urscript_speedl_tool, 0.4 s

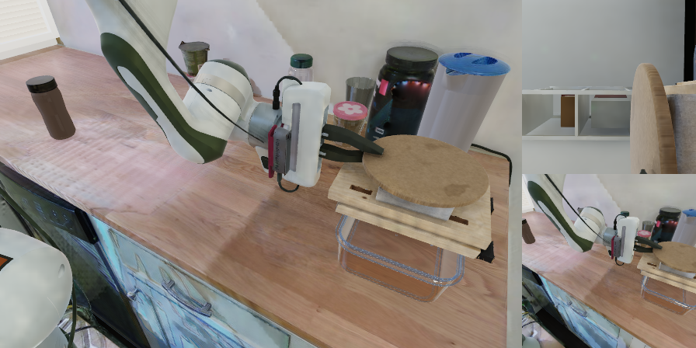R 181 309 449, 88 0 -47, 0 100 -1, 9. Camera 468, -1 62 79, 100 1 0

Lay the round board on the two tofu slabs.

speedl(in_tool([0.001, 0.017, 0.000, 0.01, 0.02, 0.00]), a=5)
rq_move(175)
